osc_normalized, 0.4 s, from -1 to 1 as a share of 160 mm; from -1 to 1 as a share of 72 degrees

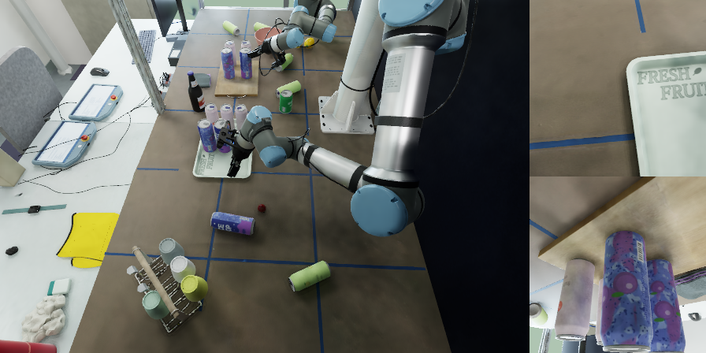R 487 -252 200, 67 -52 -53, 61 79 0, 88. L 541 458 121, 40 -2 -92, -9 -100 -2, 88. Camera 379 1110 1009, 2 -57 -82, -100 -3 -1

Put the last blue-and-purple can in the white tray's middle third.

[0.003, -0.001, 0.003, 0.000, 0.000, 0.000, -1.00, 0.004, 0.505, 0.015, 0.046, 0.383, -0.029, -1.00]
